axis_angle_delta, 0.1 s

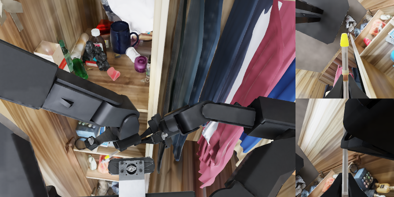R 253 -18 398, -10 86 -51, 72 42 56, 7. L 230 34 397, -5 8 -100, 88 48 0, 6. Camera -85 -9 977, 66 -6 -75, -5 -100 3

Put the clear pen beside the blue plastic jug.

right position: -0.1 0.3 0.0; rotation: 0.76 0.26 0.59 0.7; gripper: 0.0
left position: -0.1 -0.2 0.0; rotation: -0.99 -0.05 -0.12 0.3; gripper: 0.0
